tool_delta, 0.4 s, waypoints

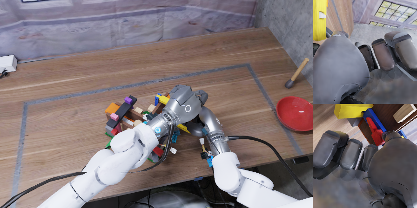R 88 733 461, -72 49 50, -57 0 -82, 15, tips -29 -145 245, -28 -170 248, -8 -135 151, 11 -139 143, 32 -146 135. L 113 652 471, 15 56 82, 73 -62 29, 25, tips -21 150 239, -20 182 240, 0 141 147, 18 144 139, 35 150 128. Camera 883, 0 83 56, 100 0 0

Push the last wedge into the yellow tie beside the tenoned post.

R503499501500500500485m500500500 L500500500500500500499t500500500i500500500r500500500
